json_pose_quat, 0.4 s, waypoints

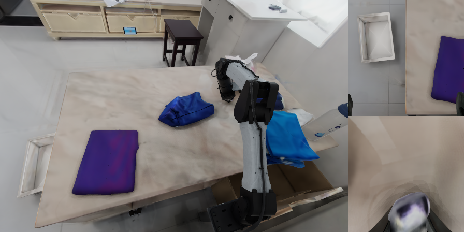R 495 -507 455, -4 -54 -84, -97 22 -9, 26. L 275 336 756, 47 0 -88, 2 -100 1, 98. Camera 55 -1 1011, 54 -24 -80, -25 -96 12
{"right": {"position": [0.495, -0.507, 0.455], "rotation": [0.190, 0.590, -0.756, 0.209], "gripper": 0.026}, "left": {"position": [0.275, 0.336, 0.756], "rotation": [0.004, 0.970, 0.012, 0.245], "gripper": 0.098}}

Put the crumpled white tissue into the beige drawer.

{"right": {"position": [0.500, -0.508, 0.556], "rotation": [0.128, 0.566, -0.766, 0.277], "gripper": 0.023}, "left": {"rotation": [0.004, 0.969, 0.012, 0.246]}}
